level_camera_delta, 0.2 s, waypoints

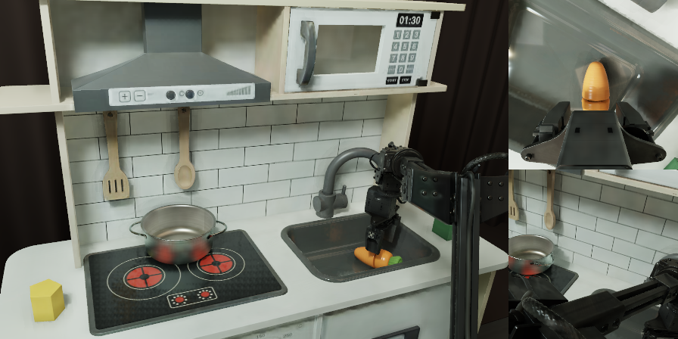R 247 417 704, -1 100 -2, 64 2 77, 50. Camera 416, 2 38 92, 100 -4 0

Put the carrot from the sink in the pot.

R503496502502499500500
